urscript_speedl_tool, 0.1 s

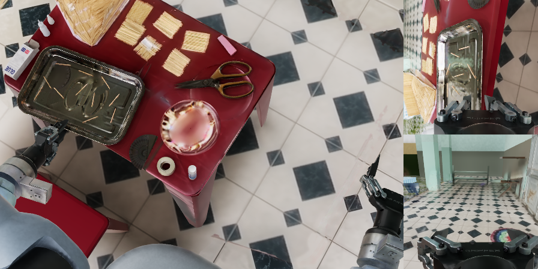R 432 1052 235, 40 24 88, 91 -2 -41, 103. L -338 1190 361, 30 62 73, -23 79 -57, 25. Camera 1210, 0 96 27, 100 0 0

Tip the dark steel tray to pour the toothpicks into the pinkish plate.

speedl(in_tool([0.000, 0.000, 0.000, 0.00, 0.00, 0.00]), a=5) # right
rq_move(0) # right
speedl(in_tool([0.000, 0.027, 0.001, 0.00, 0.00, 0.00]), a=5) # left
rq_move(237) # left
